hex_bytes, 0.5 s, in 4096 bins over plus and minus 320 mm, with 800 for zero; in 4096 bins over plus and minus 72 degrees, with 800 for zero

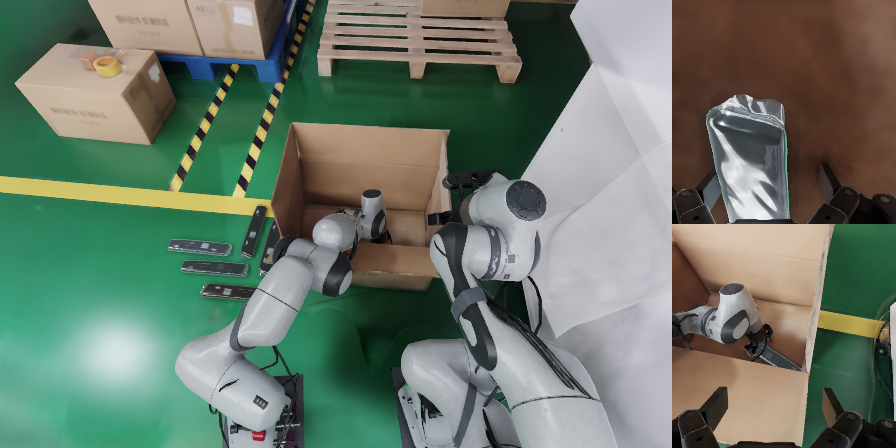R 286 771 535, -5 87 50, 100 1 8, 88. L 166 1328 733, 16 96 -21, 50 11 86, 88. Camera 1354, -1 83 56, 100 2 0

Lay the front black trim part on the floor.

8008008008008008000008018017FE7FC7FB7FB003
